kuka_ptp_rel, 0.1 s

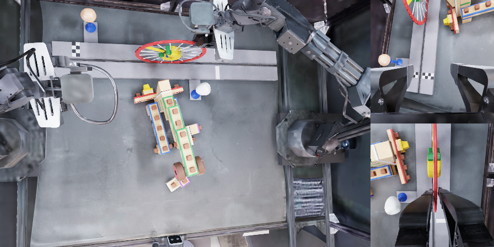R joints -37 16 -12 16 67 -43, 256 -24 200, -3 41 -91, 100 5 0, 4. L joints 32 -48 44 0 58 30, 131 270 248, 30 -50 -81, -95 -12 -28, 49. Camera -4 197 870, 7 -27 -96, -2 -96 27

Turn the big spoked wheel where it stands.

R: PTP_REL {A1 -2.33, A2 -2.76, A3 5.76, A4 5.03, A5 -3.73, A6 -5.64}
R: GRIP(0.0)
L: GRIP(50.5)
